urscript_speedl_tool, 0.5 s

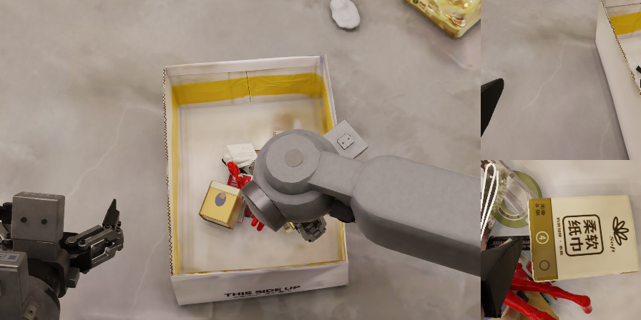R 63 1016 365, 0 97 24, 63 18 -76, 86. L -193 824 302, 7 58 81, 100 0 -8, 98. Camera 1055, 0 92 39, 100 0 0

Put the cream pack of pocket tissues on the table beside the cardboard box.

speedl(in_tool([0.001, 0.000, 0.000, 0.00, 0.00, 0.01]), a=5) # right
rq_move(78) # right
speedl(in_tool([0.000, 0.000, 0.000, 0.00, 0.00, 0.00]), a=5) # left
rq_move(0) # left
